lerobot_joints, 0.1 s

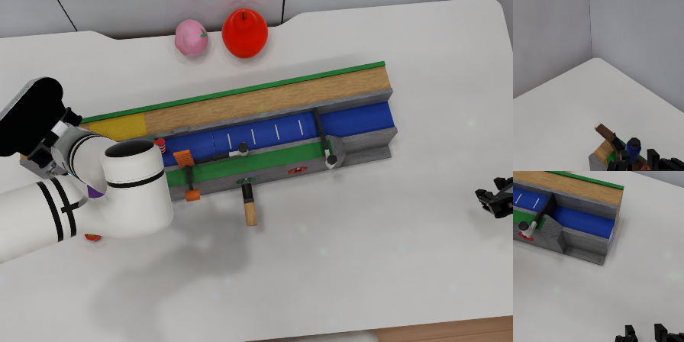R joints 6 53 -108 -120 70 61 14, 291 -315 171, 32 14 -94, 41 -91 0, 28. L joints -66 -81 154 87 140 91 54, 451 326 192, 46 54 -71, 76 -65 0, 25. Camera 165 48 932, 25 -3 -97, -12 -99 0
{"right_j1.pos": 6.4, "right_j2.pos": 53.3, "right_j3.pos": -108.0, "right_j4.pos": -119.5, "right_j5.pos": 69.5, "right_j6.pos": 61.3, "right_j7.pos": 14.4, "right_grip.pos": 45, "left_j1.pos": -66.0, "left_j2.pos": -81.5, "left_j3.pos": 154.4, "left_j4.pos": 86.7, "left_j5.pos": 139.9, "left_j6.pos": 91.4, "left_j7.pos": 54.2, "left_grip.pos": 40}

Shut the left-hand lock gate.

{"right_j1.pos": 6.4, "right_j2.pos": 53.3, "right_j3.pos": -108.0, "right_j4.pos": -119.5, "right_j5.pos": 69.5, "right_j6.pos": 61.3, "right_j7.pos": 14.4, "right_grip.pos": 44, "left_j1.pos": -69.3, "left_j2.pos": -83.1, "left_j3.pos": 152.4, "left_j4.pos": 88.4, "left_j5.pos": 136.9, "left_j6.pos": 94.9, "left_j7.pos": 54.3, "left_grip.pos": 39}
